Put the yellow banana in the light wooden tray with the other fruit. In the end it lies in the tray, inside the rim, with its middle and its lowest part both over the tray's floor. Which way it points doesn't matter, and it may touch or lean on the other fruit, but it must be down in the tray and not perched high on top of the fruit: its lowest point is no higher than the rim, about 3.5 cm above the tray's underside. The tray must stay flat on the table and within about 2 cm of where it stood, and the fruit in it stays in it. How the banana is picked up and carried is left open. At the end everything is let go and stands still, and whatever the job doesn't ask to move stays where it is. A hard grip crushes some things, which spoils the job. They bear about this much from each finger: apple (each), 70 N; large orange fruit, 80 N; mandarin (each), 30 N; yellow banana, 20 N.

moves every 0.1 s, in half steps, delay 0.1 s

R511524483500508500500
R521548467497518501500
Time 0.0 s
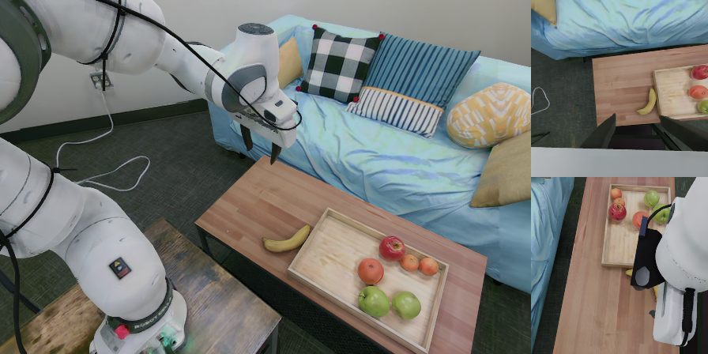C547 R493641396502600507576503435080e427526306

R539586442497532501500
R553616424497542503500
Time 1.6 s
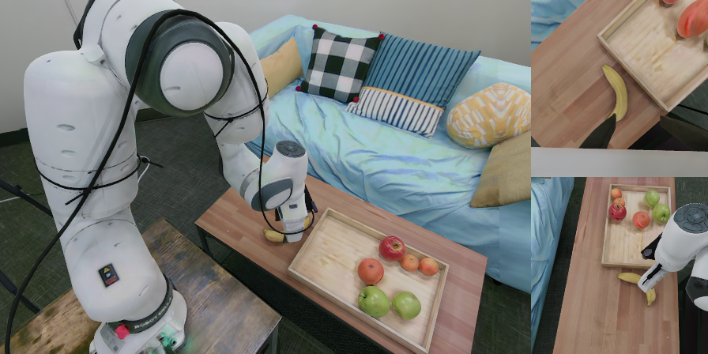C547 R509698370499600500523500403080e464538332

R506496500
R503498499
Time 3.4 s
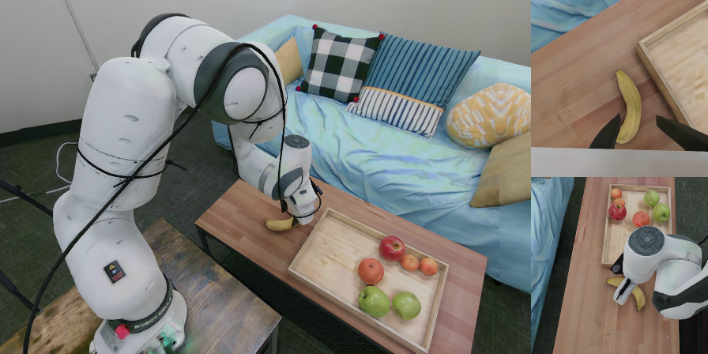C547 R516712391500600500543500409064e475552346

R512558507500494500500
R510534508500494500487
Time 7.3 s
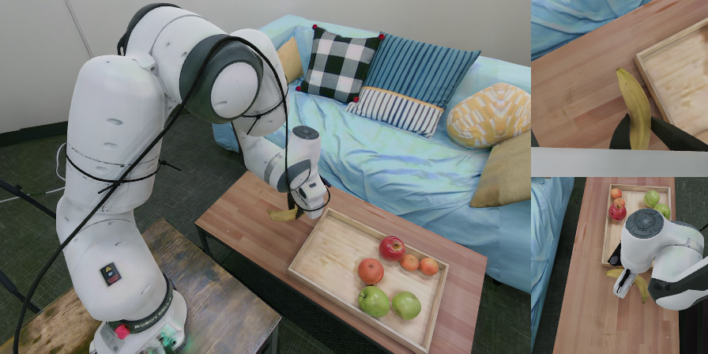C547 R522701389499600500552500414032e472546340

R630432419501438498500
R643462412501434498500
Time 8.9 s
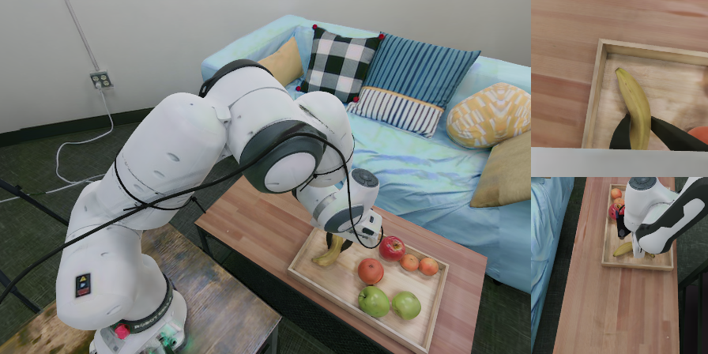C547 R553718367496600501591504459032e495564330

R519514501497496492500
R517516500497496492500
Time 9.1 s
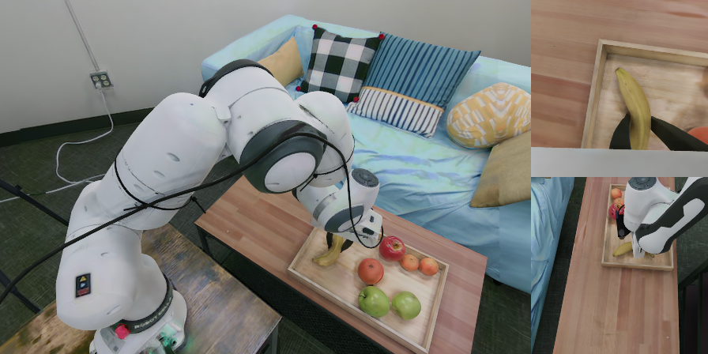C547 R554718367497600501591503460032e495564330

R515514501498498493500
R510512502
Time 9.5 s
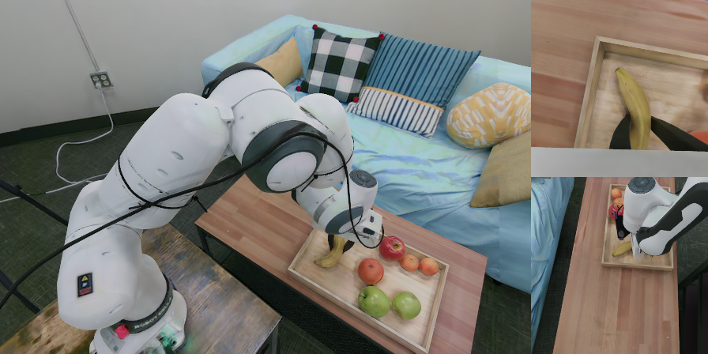C547 R556720367500600500592500462032e496566331

hold
hold
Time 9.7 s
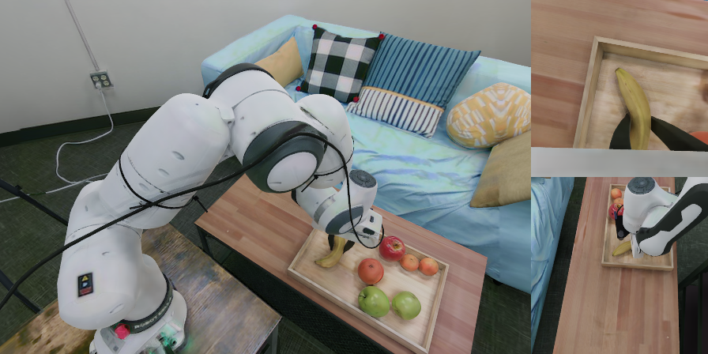C547 R556720367500600500592500461032e496566331

hold
hold
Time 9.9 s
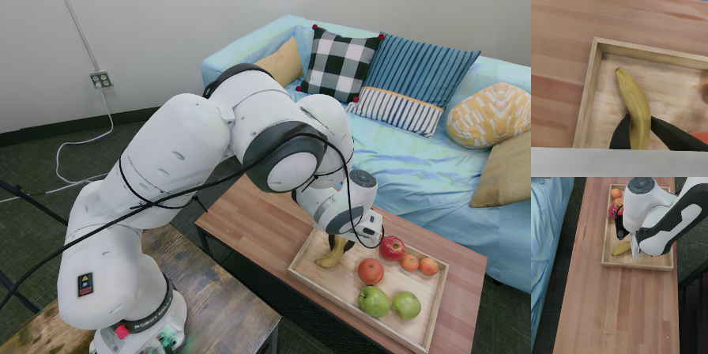C547 R556720367500600500592500461032e496566331

R498500499499500502525
R498500499499500502525
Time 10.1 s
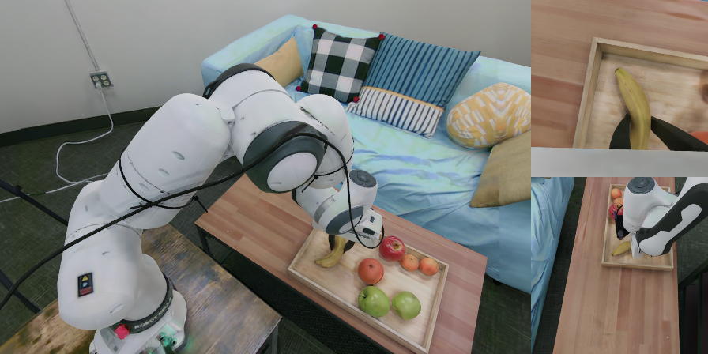C547 R556720367500600500592500461037e496566331

R498500499499500502513
hold
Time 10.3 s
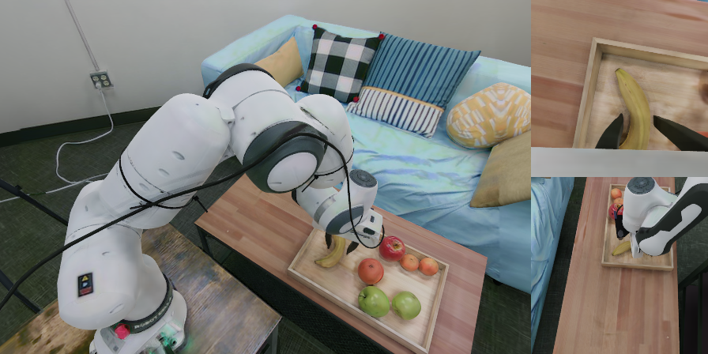C547 R556720367500600500592500461055e496566331

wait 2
R496480499
R496460499
R496420499
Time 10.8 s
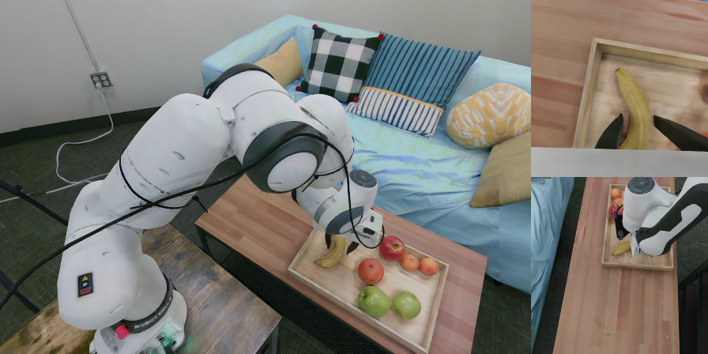C547 R556720368500600500592500461055e496566331

R494382498
R488354498501500503524
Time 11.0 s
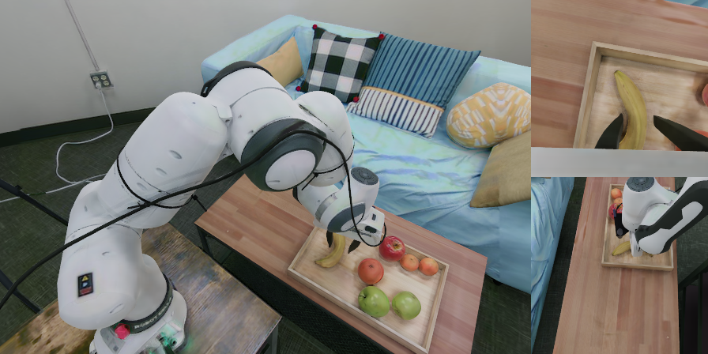C547 R558717368501600500592499461055e495564331

R481342495501500503524
R472360489501500503512
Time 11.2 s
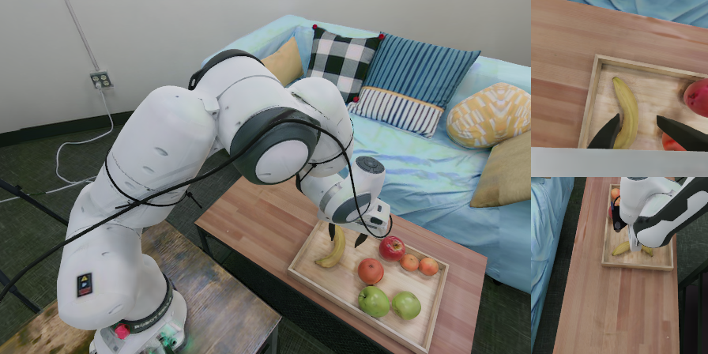C547 R560707369502600499592498461072e491559329

R466384489
R464428488502500505500
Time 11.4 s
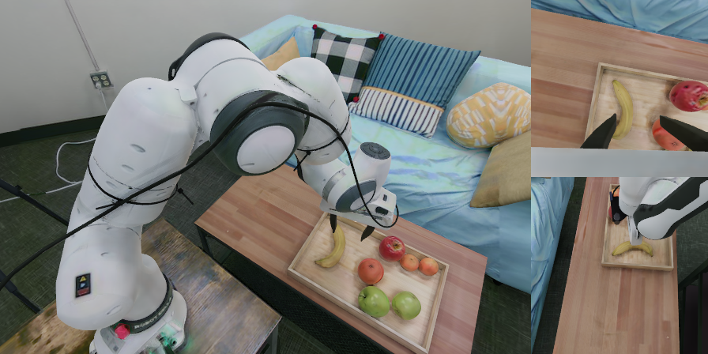C547 R560697369503600499592497460078e487553327

R465460491503498508500
R469482492503498508500
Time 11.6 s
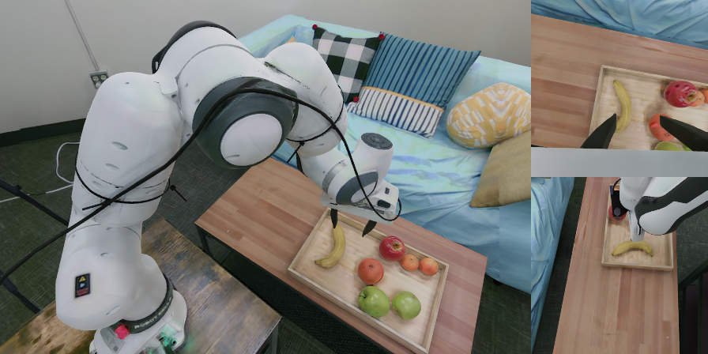C547 R560692368503600498592497460078e484549326

R472492494504498506500
R476492495504498506500
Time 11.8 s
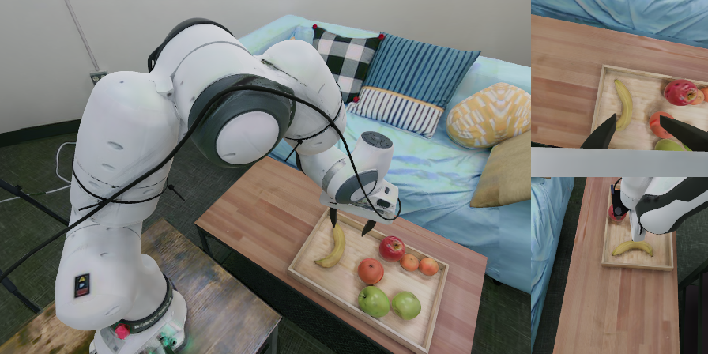C547 R559691368502600498591497460078e483548326

R477490498505498504500
R484488498
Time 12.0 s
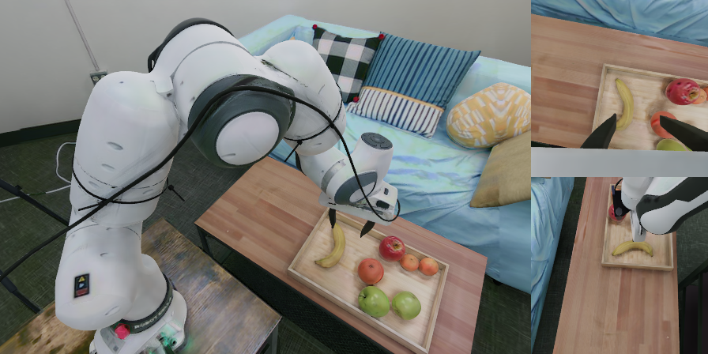C547 R558692368501600499591499459078e483548326

R488488498
R494492500
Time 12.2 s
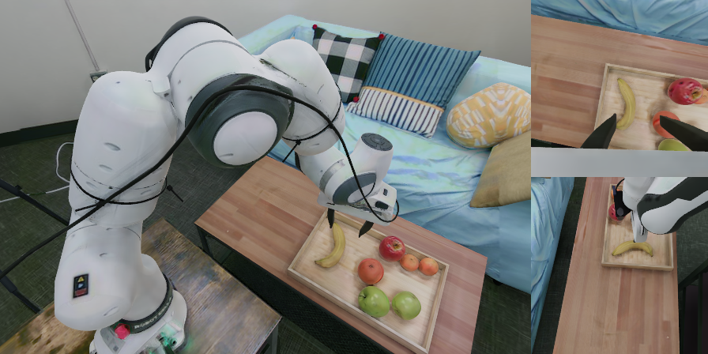C547 R557691367500600500592500460078e482548325

R496496499
hold
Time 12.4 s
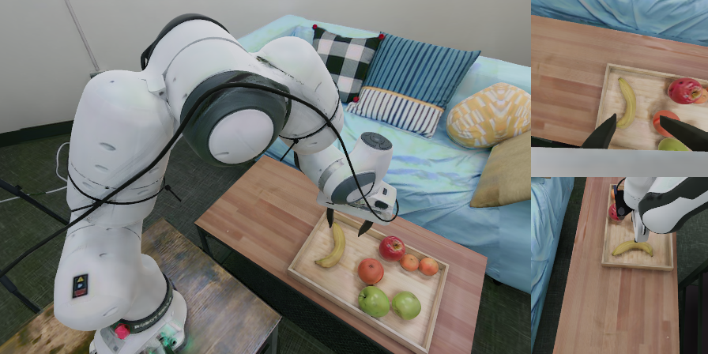C547 R556690367500600500592500460078e482547325

hold
R504504501
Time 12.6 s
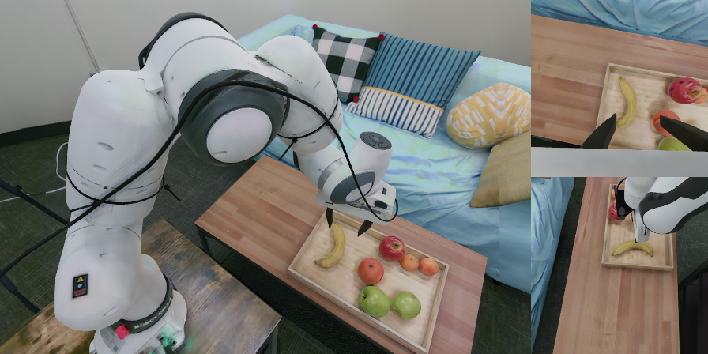C547 R556690367500600500592500460078e481546325

R504502501
R504502501
R504502501
R504502501
R504502501
R504502501
R504502501
R504502501
R504502501
R504502501
R504502501
R504502501
R504502501
R504502501
R504504501
R504504501
hold
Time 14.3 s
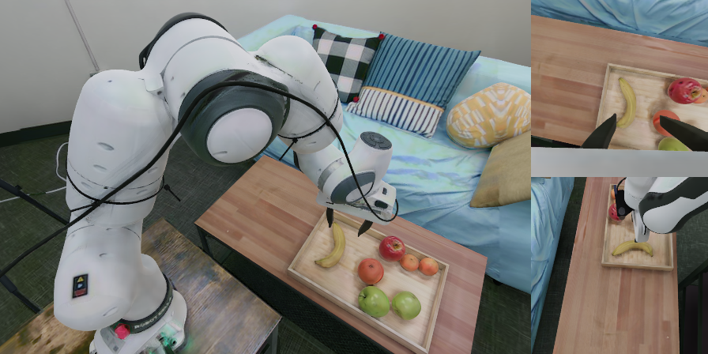C547 R556690367500600500592500460078e481547325

hold
hold
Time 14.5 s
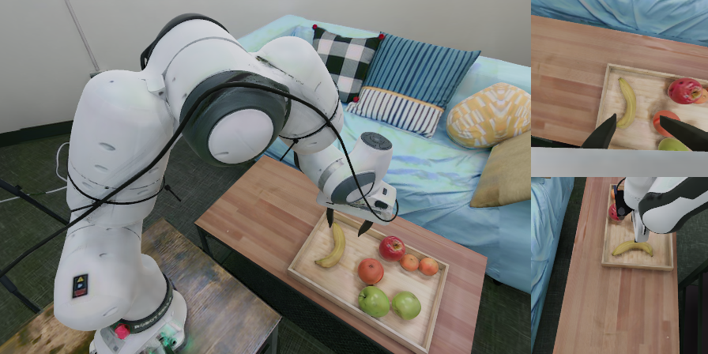C547 R556690367500600500592500460078e482547325

hold
hold
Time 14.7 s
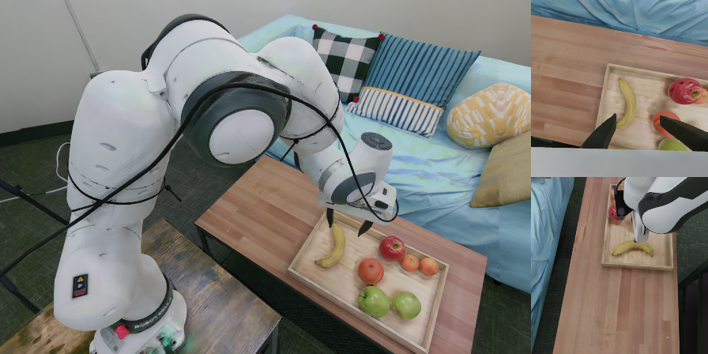C547 R556690367500600500592500460078e482547325

hold
hold
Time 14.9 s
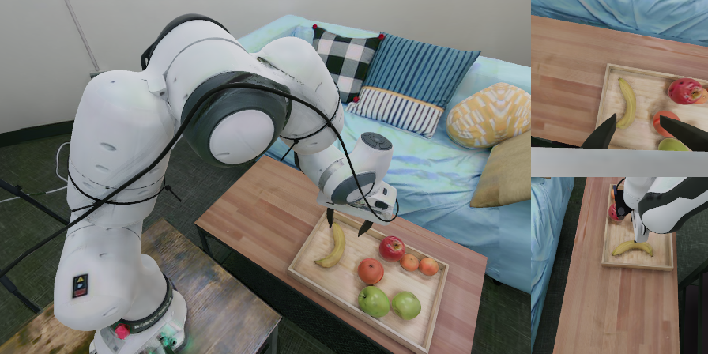C547 R556690367500600500592500460078e482547325

done
